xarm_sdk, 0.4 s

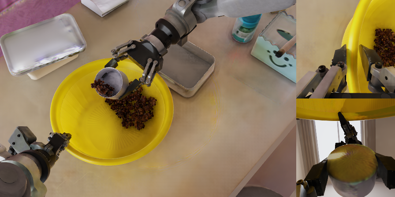R 465 -18 184, 0 99 -16, -100 -1 -5, 64. L 481 121 96, 34 -52 -78, -1 -83 55, 20. Camera 139 200 853, 33 -34 -88, -72 -70 0
right.set_servo_cartesian([464.9, -17.7, 184.4, -162.8, 80.1, -72.4])
right.set_gripper_position(620)
left.set_servo_cartesian([480.6, 121.5, 95.7, 144.9, -16.8, 11.1])
left.set_gripper_position(192)

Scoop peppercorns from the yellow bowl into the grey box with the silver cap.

right.set_servo_cartesian([464.0, -18.5, 189.3, -182.2, 81.9, -92.1])
right.set_gripper_position(224)
left.set_servo_cartesian([480.4, 124.4, 88.1, 143.4, -16.3, 12.0])
left.set_gripper_position(0)
